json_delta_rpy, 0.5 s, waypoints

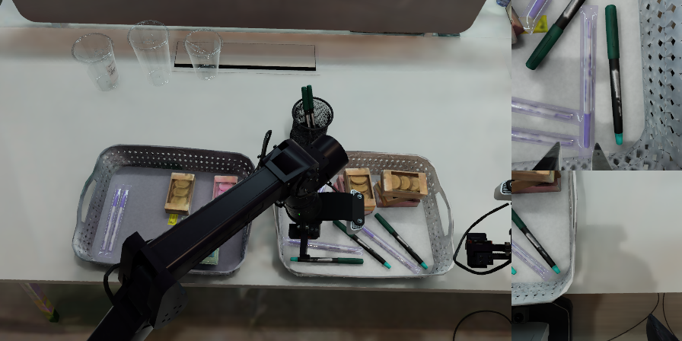R 272 -390 190, 42 0 -91, 0 -100 0, 86. L 332 -102 91, -2 -27 -96, -100 9 0, 23. Camera 16 5 870, 49 0 -87, 3 -100 1

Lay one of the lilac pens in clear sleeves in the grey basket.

{"right": {"position": {"x": 0.0, "y": 0.1, "z": 0.0}, "rotation": {"roll": -0.1, "pitch": 0.0, "yaw": 0.1}, "grip": 1.00}, "left": {"position": {"x": -3.8, "y": -4.2, "z": -77.5}, "rotation": {"roll": 0.6, "pitch": 0.9, "yaw": -3.6}, "grip": 0.21}}
